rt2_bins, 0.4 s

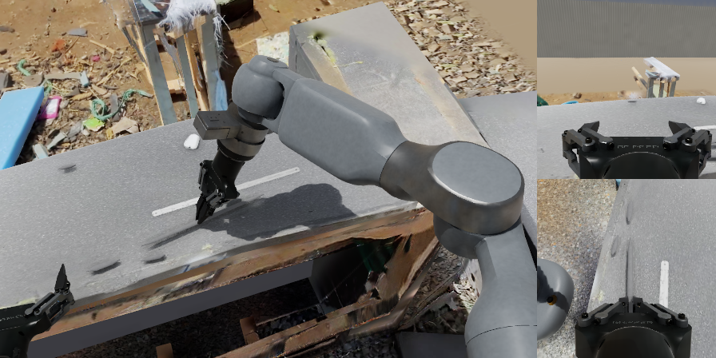R 619 -47 17, -9 47 -88, 99 17 -1, 6. L 544 225 119, 95 -13 -28, -13 -99 3, 102. Camera 90 -4 810, 58 -20 -79, -32 -95 0

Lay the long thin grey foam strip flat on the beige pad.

0 129 122 145 127 127 128 255 128 128 128 128 128 128 0
